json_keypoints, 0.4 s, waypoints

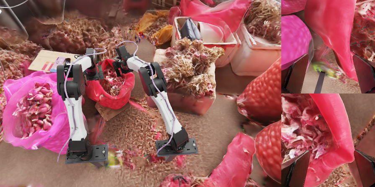R 534 24 313, 54 20 -82, 37 -93 1, 86. L 463 241 311, 25 22 -94, 25 -96 -15, 86. Camera -185 -41 1190, 52 -3 -85, -7 -100 -1
{"right": {"points": [469.4, -0.4, 410.7, 514.6, 73.2, 311.9, 553.7, -25.8, 313.4]}, "left": {"points": [433.5, 214.8, 424.0, 476.5, 189.9, 302.5, 450.3, 291.6, 318.9]}}

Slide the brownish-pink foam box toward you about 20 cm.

{"right": {"points": [464.6, -2.5, 437.8, 509.3, 67.9, 336.2, 547.6, -31.9, 340.3]}, "left": {"points": [430.4, 212.6, 452.9, 471.3, 187.5, 330.6, 447.8, 290.1, 348.3]}}
